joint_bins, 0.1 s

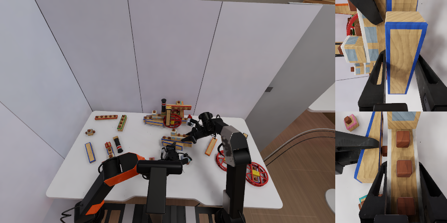R joints 12 120 -92 43 50 -44, 369 -121 93, 2 79 -62, 90 -28 -33, 32. L joints -65 125 -61 -42 43 62, 331 -71 72, 90 -28 -34, -38 -11 -92, 31. Camera -100 -13 808, 70 -1 -72, 3 -100 4

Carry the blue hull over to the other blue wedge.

128 128 128 128 128 128 1 129 129 127 128 127 128 0
